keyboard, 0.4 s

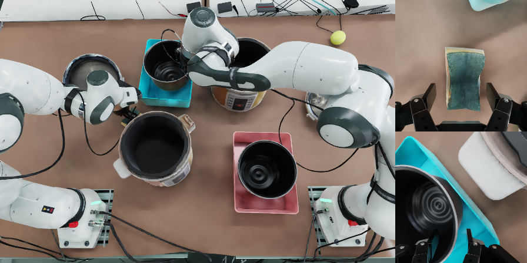R -65 853 567, -19 97 17, 67 26 -70, 44. L -340 1018 420, 0 100 0, 87 0 -50, 75. Camera 1047, -2 94 33, 100 2 0

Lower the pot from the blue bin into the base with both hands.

R> w1 L> d1 w1
